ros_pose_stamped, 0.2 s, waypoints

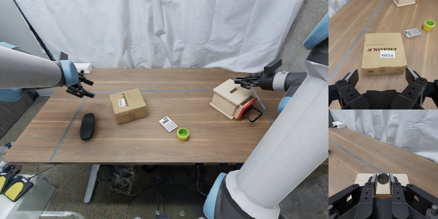R 626 -342 175, 69 56 -45, 63 -77 1, 22. L 551 344 192, 25 -66 -71, -93 -36 0, 85. Camera 10 24 622, 69 0 -72, -1 -100 -1
right_pose: {position: {x: 0.6265, y: -0.3422, z: 0.1751}, orientation: {x: -0.802, y: -0.288, z: -0.494, w: 0.174}}
right_gripper: {position: 0.0216}
left_pose: {position: {x: 0.5508, y: 0.3436, z: 0.1924}, orientation: {x: 0.763, y: -0.522, z: 0.315, w: 0.217}}
left_gripper: {position: 0.0849}

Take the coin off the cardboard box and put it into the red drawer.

right_pose: {position: {x: 0.6265, y: -0.3415, z: 0.1691}, orientation: {x: -0.803, y: -0.287, z: -0.493, w: 0.175}}
right_gripper: {position: 0.0002}
